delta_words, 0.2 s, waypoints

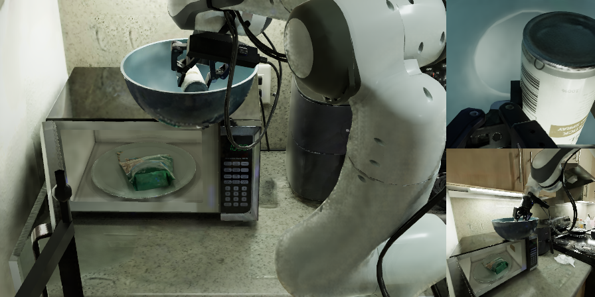R -63 557 1210, -30 91 28, -95 -26 -17, 52. Camera 928, 0 51 86, 100 0 0

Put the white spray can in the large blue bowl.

R left 1 down 25 near 3 tipaway 1 tipleft 1 close 41
